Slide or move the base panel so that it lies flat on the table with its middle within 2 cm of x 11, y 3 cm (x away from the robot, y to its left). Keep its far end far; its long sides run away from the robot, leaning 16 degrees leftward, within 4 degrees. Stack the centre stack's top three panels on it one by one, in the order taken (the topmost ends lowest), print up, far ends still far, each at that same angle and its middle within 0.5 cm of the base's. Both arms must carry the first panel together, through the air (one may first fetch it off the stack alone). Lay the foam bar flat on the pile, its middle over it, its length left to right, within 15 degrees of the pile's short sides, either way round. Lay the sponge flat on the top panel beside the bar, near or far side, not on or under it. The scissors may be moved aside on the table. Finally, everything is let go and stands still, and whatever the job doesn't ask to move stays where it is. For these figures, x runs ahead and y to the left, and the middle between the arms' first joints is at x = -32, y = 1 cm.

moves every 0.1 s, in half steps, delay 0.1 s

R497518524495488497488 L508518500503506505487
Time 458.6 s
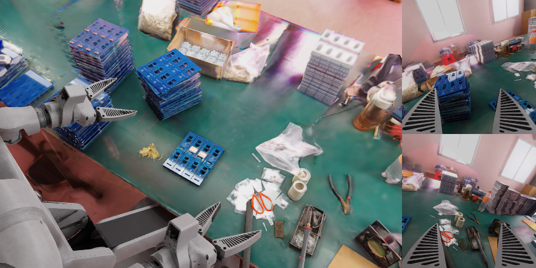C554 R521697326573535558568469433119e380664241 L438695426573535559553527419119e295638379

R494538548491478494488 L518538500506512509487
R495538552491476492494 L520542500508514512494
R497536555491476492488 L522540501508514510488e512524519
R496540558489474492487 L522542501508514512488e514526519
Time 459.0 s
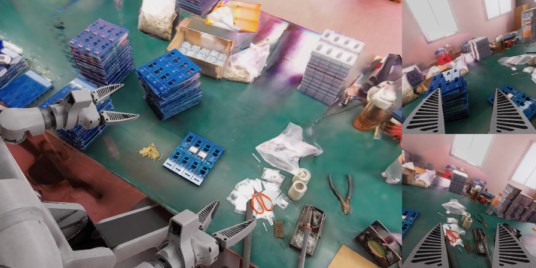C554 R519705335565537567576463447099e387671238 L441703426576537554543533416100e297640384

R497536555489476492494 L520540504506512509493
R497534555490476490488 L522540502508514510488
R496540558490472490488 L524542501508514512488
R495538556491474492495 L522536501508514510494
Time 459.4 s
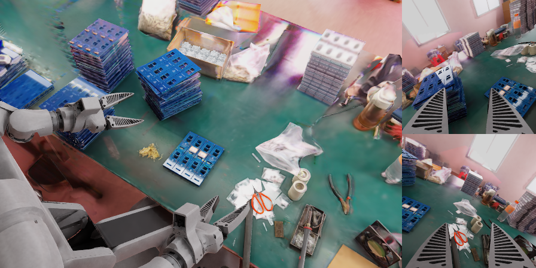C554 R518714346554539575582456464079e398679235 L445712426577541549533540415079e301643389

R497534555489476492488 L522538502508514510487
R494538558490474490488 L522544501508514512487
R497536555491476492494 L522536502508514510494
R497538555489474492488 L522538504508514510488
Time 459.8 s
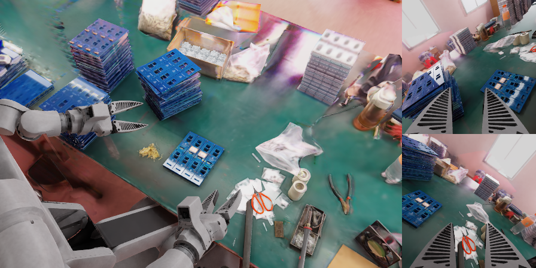C554 R516722357543542580584450481066e411686235 L449720426578544544522546414065e306644397

R496538558490472490488 L524542501508514512488
R499536553490476490494 L524536503508514510493
R499536553489476492488 L524536505508514510487e530508531
R498538557489474492488 L524540505508514510487
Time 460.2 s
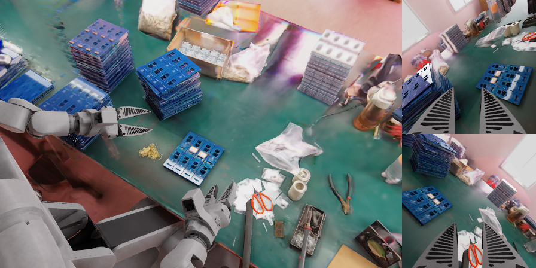C554 R514731368530546583584445500046e425692236 L453729425579549538510551414046e312645404

R501534553492476490494 L525534509508514510494
R501534553492476490488 L525534509510514510488
R498540557490474490488 L525538507510514510488
R504534552490476490494 L524530511509512508493e523522515
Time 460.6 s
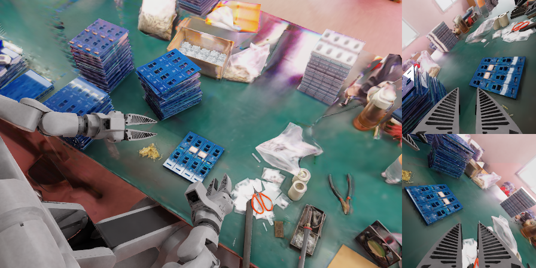C554 R512740379518550584579442518026e439696241 L457739425578553533497555416026e318648409

R506532552490476490488 L526528513511512508488e521526508
R503534554490476490488 L522536511508512510487
R506530548491478492494 L524528513508512510493
R510516531495486495500 L518512514507506506500
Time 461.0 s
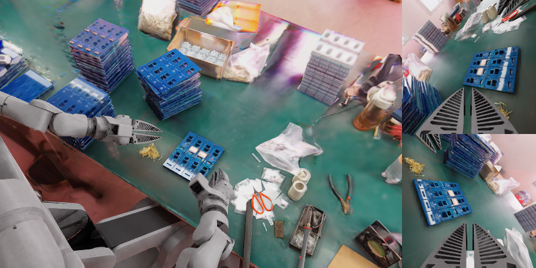C554 R511748388507556583572440535013e451698249 L460747425577558528486558420012e322652412

R509512526497488495488 L516508513505506503487e505520497
R499516526495488495488 L511516506504506503487e503522495
R501514525495488495500 L509518504504504503500
R504512521497490495500 L512512502504504503500
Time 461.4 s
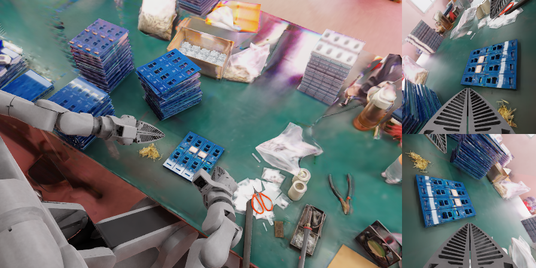C554 R511751393501558581568440542000e457698254 L462750426576559527481560422000e325655412

R505510515497492495500 L511506504504504503500
R503508513498494498500 L507506506
R502506511498496498500 L505506505502502502500
R500506510498496498500 L503506505
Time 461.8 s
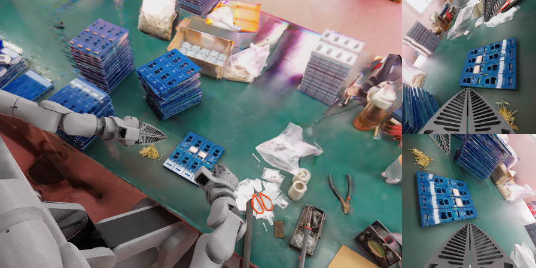C554 R511753396499559581565439545000e461698257 L464752426576560526478561423000e326656413

R498506510498494498500 L503506505502502502500e499512494
R500506510498494498500 L504508503e499512494
R500506510 L504506503502502502500
R501504506 L502504502
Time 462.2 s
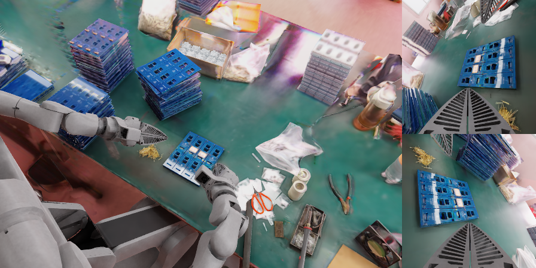C554 R511754398498560580563439548000e462698259 L465753426576561525476561424000e327658413

L501500504
L499502504
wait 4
R498512500500490488500 L500514500510506502500
R496526499501482478500 L502528500519514506500
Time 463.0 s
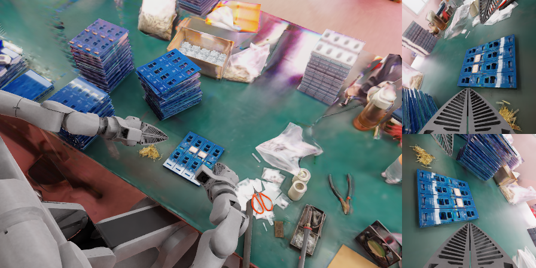C554 R510755398497560580559437550000e463698260 L464755426575561525474563427000e328658413

R500532498499480473500 L507528504521518506500
R502532498500480471500 L511522504524518505500
R502530498502478472500 L512524502524518505500
R502532498501478474500 L512526502522518504500
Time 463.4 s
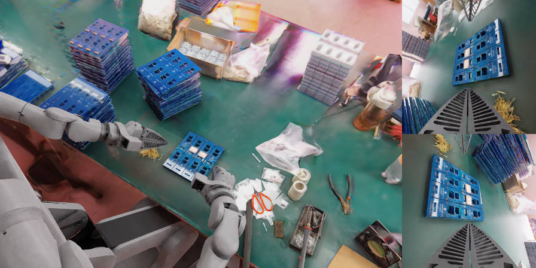C554 R509762398497560580538427557000e466697259 L464762426575561526461572442000e331661414

R504530499501480474500 L514524503522518504500
R502530498502480472500 L513526499521518506500
R500524500501488484500 L513520497512510502500
R498520502 L515516495
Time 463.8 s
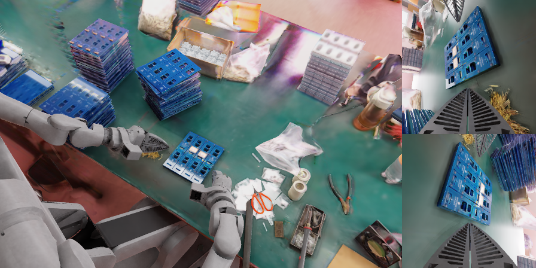C554 R509769398497560580518422560000e469696260 L465768426575561526452577457000e334664415

R492510509 L521508488
R483502513 L526498485
R485498513 L523496486
R486500509 L518498490
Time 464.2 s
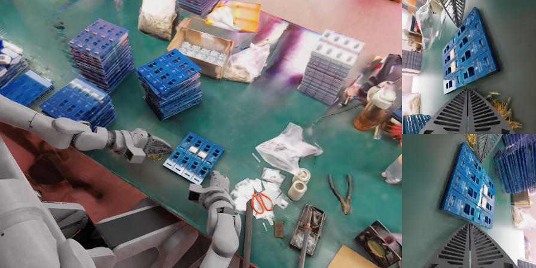C554 R507770400497560580517422560000e468696261 L468770424575561526453577457000e336667414

R489504492 L510498484
R488506477 L503498474
R486506467 L499498463
R487506463498502502500 L498498459498504500500
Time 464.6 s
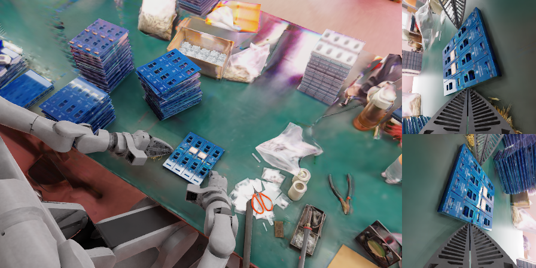C554 R506769398497560580517421559000e467696258 L469770422575561527453577457000e336669413

R486506460 L499500457
R484506458 L499500457e493514484
R483506456 L497498454
R483506456499502504500 L496498452498502500500
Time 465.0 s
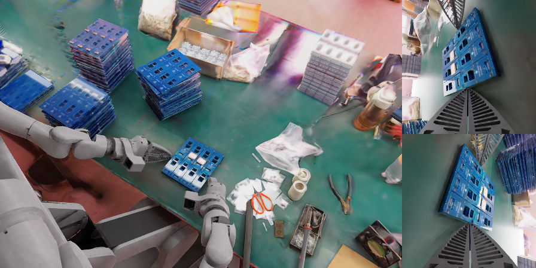C554 R505769391498560580517422560000e465695252 L468770415575561526452577458000e335671411

R483506456 L496500452
R485506456 L497500454500502498500
R485506456 L497498454
R482506458499502504500 L497498454
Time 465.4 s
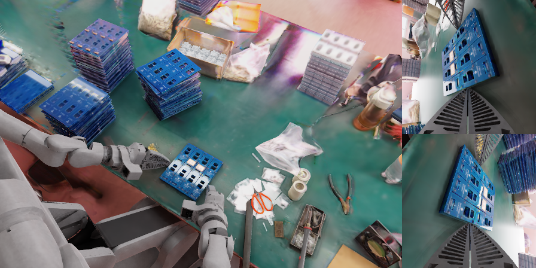C554 R503769383499560580519422559000e463693245 L466770407575560526452578460000e335673408

R482506459 L498498459498502500500
R484504460 L498498459
R485504462 L498498461
R485504466 L497498463
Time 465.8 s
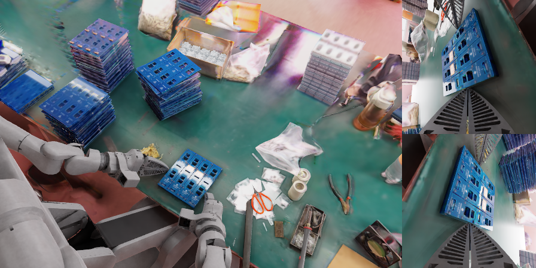C554 R502770376499560580520422559000e462691239 L465770401576561525451578460000e334675406

R491502476 L496496479
R497502483 L493496493
R507488485 L487486503
R516476483 L482476509
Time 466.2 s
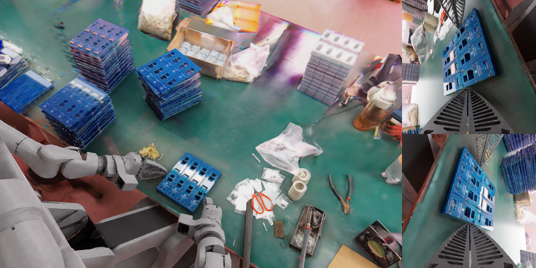C554 R502769373498560580520422559000e462689236 L464768400576560525451578460000e333674406

R509472488 L491454512500502502500
R496474491 L503440517501502504500
R493474494 L508438522503502505500
R497484495 L505458515
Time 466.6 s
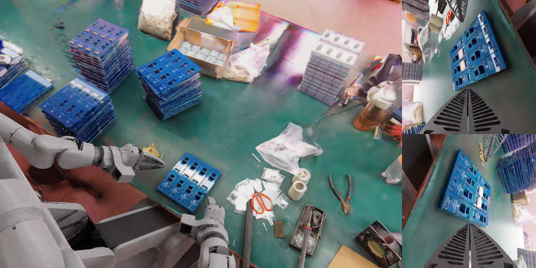C554 R502763371498560580520422559000e463687233 L463758403574562525449577461000e332668410

R499488496 L505466513502500502500
R499486496 L504468511
R499486496 L507464514
R499490496 L504474509502500502500
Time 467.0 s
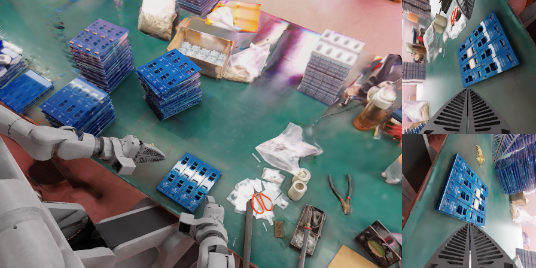C554 R502761371498560580520422559000e463686232 L464752406574563525448576462000e332664413

R500492498 L503480507
R500492498 L505480505
R502492498 L503484505
R502494498 L501488504
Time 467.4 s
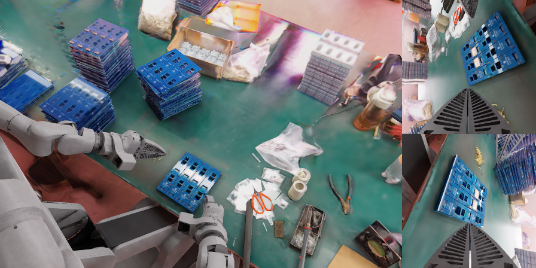C554 R502760371498560580520422559000e463685231 L464748407573563526447576463000e332662414

R502494498 L501490504
R500494498 L502490502500500502500e495502495
R500496498 L502490500e495504495
R502496498 L501494494
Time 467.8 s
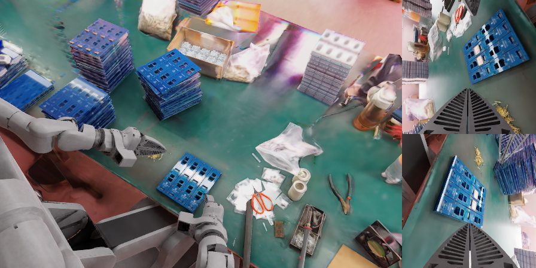C554 R501759371498560580520422559000e463685231 L465746408572564526447576463000e332661415

R502496498 L501496496
R502498498
hold
hold
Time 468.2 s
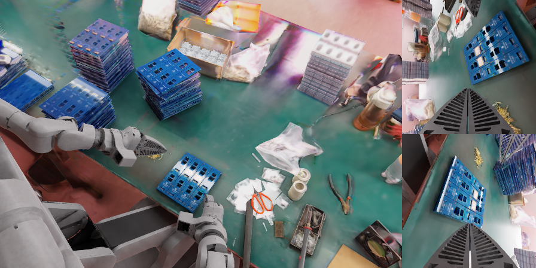C554 R501759370498560580520422559000e463685231 L465746408573564526447576463000e332662414

hold
hold
hold
R498488502 L504472511502500502500
R496478501 L508444522503500505500
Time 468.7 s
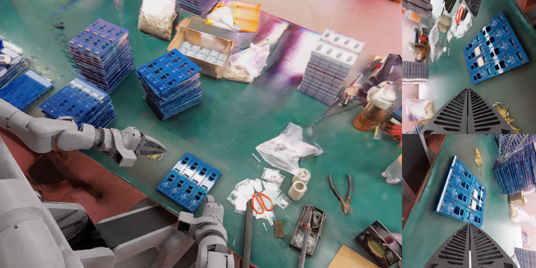C554 R502758370498560580521422559000e462685230 L465745408572565526446575462000e332660415

R491474502 L512430529505500505500
R491482502502500498514 L512432531503500505500
R493486503505498497507 L513430537503500505500
R495490503507498495500 L509434537505502505500e500470512
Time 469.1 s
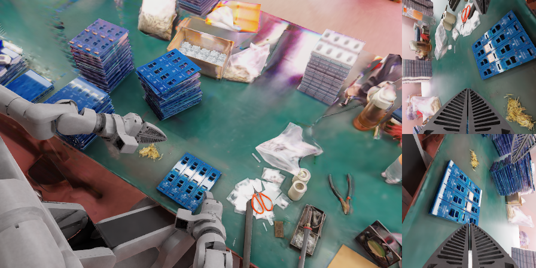C554 R501753371499559581520421558008e462684229 L467731414569567527443573463000e334654419

R493490505507496495500 L508438542505502505500e493472505
R491490504507496497500 L503450535503502507500
R495490503505496495500 L504454538503502507500
R495492503505496495506 L506454548505502505500
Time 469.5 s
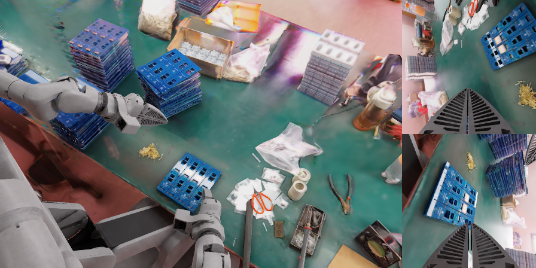C554 R500751372499555583517418555004e461684228 L468719424566569529440572465000e333647421

R493490505507496495506 L504460558503502505500e485488493
R493490505507496495500 L502468560503502505500e482502488
R493492503505496495505 L497486555501502506500
R493492505505496495505 L498488561
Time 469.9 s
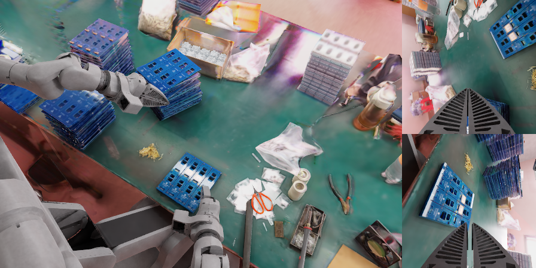C554 R499749373498552586514415551011e461683228 L468711437564570531438571468000e331644421

R493490507507496495500 L497488565501502504500e491510492
R491490506507496495505 L495498566501502506500e495518493
R491494504505496497505 L498496571
R491492506505496497500 L499494573504500503500
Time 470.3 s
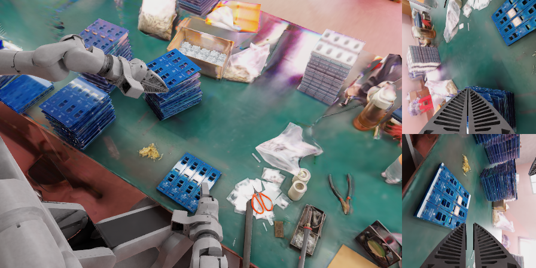C554 R498746374498548588510413548017e461683227 L467709451562572531435570469000e330644420

R493490507507496495505 L498500569
R490490508507496495500 L499498573504502503500e509508504
R489494506507496497500 L499496575504502503500e511512504
R489494506507496497500 L499496573
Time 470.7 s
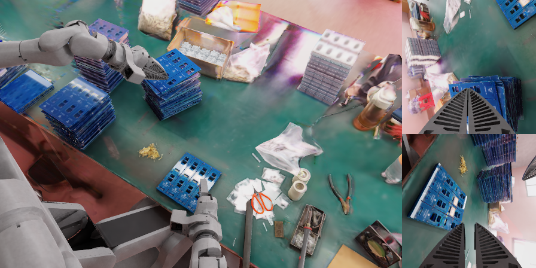C554 R497744376498544590507410544020e460683227 L466710465560573532433568470000e331644421

R489494506505496497500 L499494573502500502500
R489494506505496497500 L498496567
R491494504505498497500 L501490547504500503500e513510507
R491496504505498497508 L501494537e513516505
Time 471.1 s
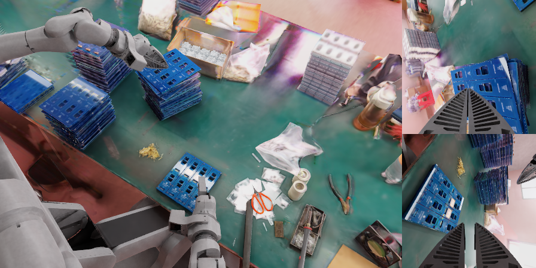C554 R496742377497541591504409541020e460684227 L465710478558574533432567470000e334644423

R493498505502498498508 L504496531
R493498503502498498500 L501496535
R493498503 L503498527502502500500
R493498503502498498500 L502496521
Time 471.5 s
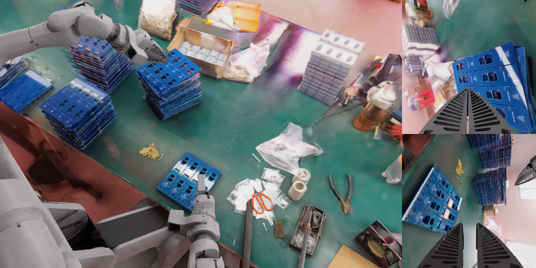C554 R496741377497540592503408540027e459684227 L465710484558574533432567470000e335645424

R493498503 L503496517
R493500503 L501498513
R494500501502498498500 L502498511e508510502
R493500503 L502500511e508512502
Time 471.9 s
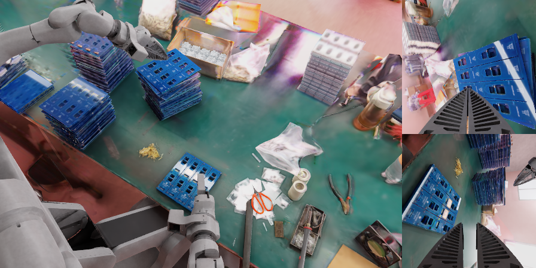C554 R496740378497538592503408538027e459684227 L465710487558574533432567471000e337645424

R494502501 L502498511502502502500
R492502500 L502498511
R494502501 L502496509
R496500501 L501498506
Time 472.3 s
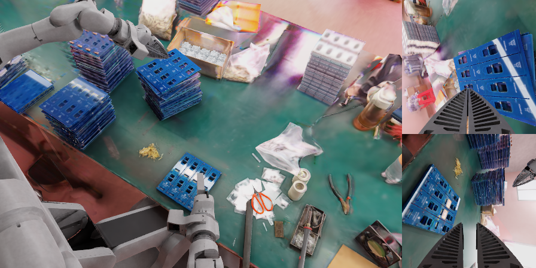C554 R495740378497538592502408538027e459684228 L465709489558574533431566471000e338646425

R496500501
R496500501
R496500501
hold
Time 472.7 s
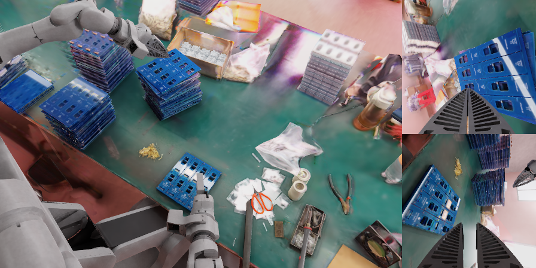C554 R495741378497538592502408538027e459684228 L465709489558574533431566471000e338646425

hold
hold
R489496514504498499500 L516508524
R478492528506498499500 L533514546
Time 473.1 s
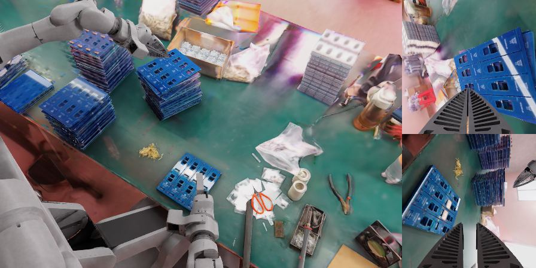C554 R493741379496537593501407537027e459685228 L466712490557576533430565471000e340646426

R481488533 L547498559
R484486536506500499500 L551492561
R484486536506502499500 L553496562
R487488534506502499500 L551498558
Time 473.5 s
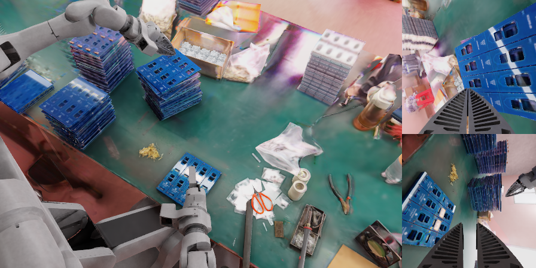C554 R488739385495534594501406534027e456688231 L473716502556576533429565471000e351648430

R482486539506502499500 L547512549
R479484545508502500500 L543532541
R487486532506502499500 L530526524
R487486534506500499500 L517512508
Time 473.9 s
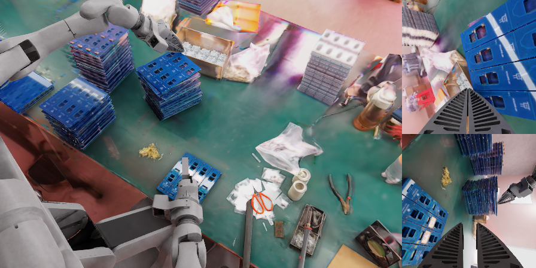C554 R482737392495530595501405530027e453691236 L480721510557575533430566472000e360650432

R479486545508500500500 L508510500
R475482552510502500500 L503514496
R477482552510502500500 L503510496
R475482552508502500500 L495508487
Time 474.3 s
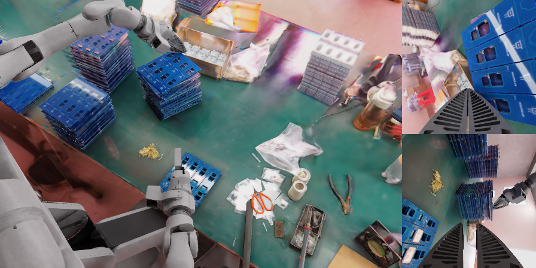C554 R475734402494524597501403524027e450695241 L481722510558575534431566472000e361651432

R477482552508502500500 L487506475
R475484550508502500500 L479506471
R475484552508502500500 L476508468
R475482552510502500500 L476508468
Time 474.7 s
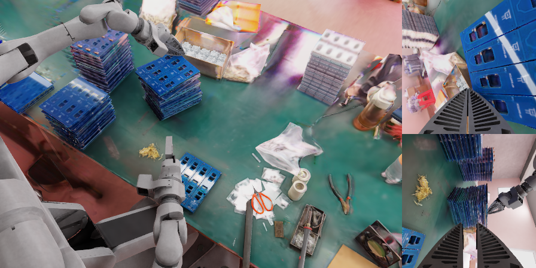C554 R468731411494519598500402519027e446698248 L478722505558574533431567473000e356652431

R477482552510502500500 L476508468
R477484552508502500500 L476508468
R475482552508502500500 L476510468
R475482552510500500500 L476510468
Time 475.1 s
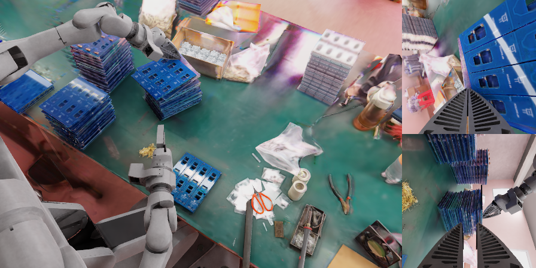C554 R460728422493513599500401513027e442701256 L475722500558574534431567473000e350651429

R475484552510500500500 L476508467
R477484550508502500500 L484492478
R475482552508502500500 L492478490
R481486545508502500500 L482468478
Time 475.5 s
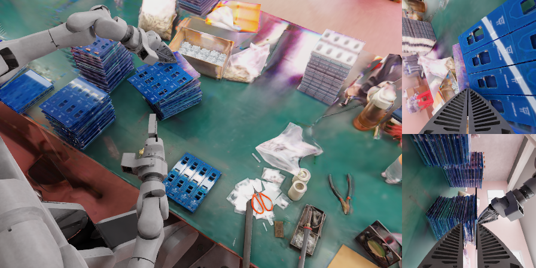C554 R453725431492507599500400507027e439702264 L471720495558575533430566472000e344649427

R486488538506502499500 L468466457e452468486
R487490532504502501500 L459482442e447472481
R493492523 L468496457
R496496520504502501500 L471504461
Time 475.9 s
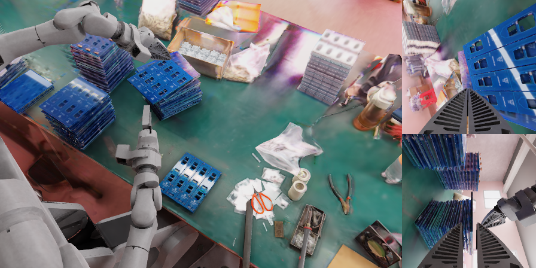C554 R449723438492504600500400504027e437703270 L466713487558574534431567473000e337645425

R496496518 L474496466
R497498516502500498500 L476500467e475512483
R499498514 L481502472e481518484
R500498512 L486502477
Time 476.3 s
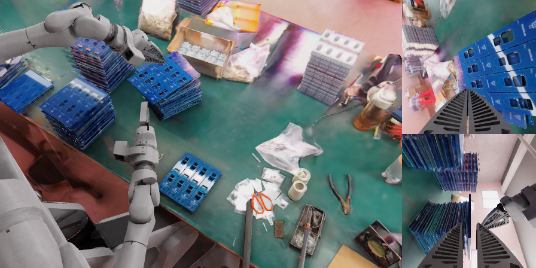C554 R447722440492502600500400502027e437703272 L462711482558574533431567473000e333645422

R500498508 L489500483
R503500507502502500500 L489500485
R503502507 L492498490
R503502507 L492500490
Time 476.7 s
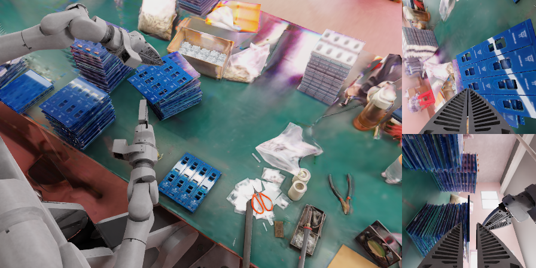C554 R446721442492501600500400501027e436703274 L461710479558574533430566472000e331646420

R505500505 L493498493
R505500505 L491498492
R503500505 L493498494
R505502503 L497502495
